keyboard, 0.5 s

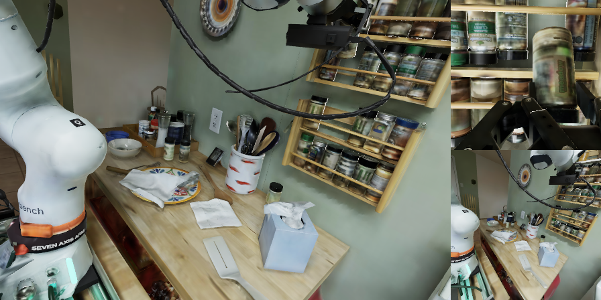R 291 -110 679, 69 19 70, -71 2 70, 48. Camera 514, 6 37 93, 98 -17 0

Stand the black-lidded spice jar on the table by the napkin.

> a34 f49 s9 k4 q8 j3 x40
